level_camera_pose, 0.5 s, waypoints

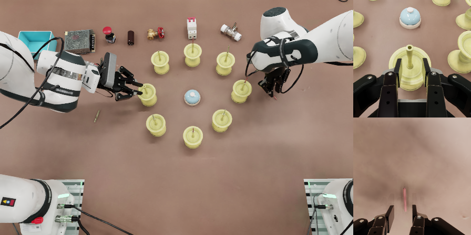R 354 1021 451, 22 90 -37, 86 0 51, 32. L -181 944 439, 80 60 -2, -1 -1 -100, 31. Camera 1051, -4 95 32, 100 4 0
R588755363522590463586500551032 L455736360580560498499499400031

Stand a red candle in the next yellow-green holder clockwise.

R589759363522590464586500552032 L457740361579561499500499400032
